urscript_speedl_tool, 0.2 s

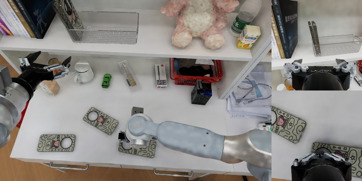R -49 910 236, -22 97 11, 97 23 -7, 0. L -253 493 402, 19 37 91, 98 1 -20, 101. Camera 922, 0 88 48, 100 0 0

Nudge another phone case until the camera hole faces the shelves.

speedl(in_tool([0.094, -0.029, 0.009, -0.13, 0.00, 0.00]), a=5) # right
rq_move(255) # right
speedl(in_tool([0.000, 0.000, 0.000, 0.00, 0.00, 0.00]), a=5) # left
rq_move(0) # left
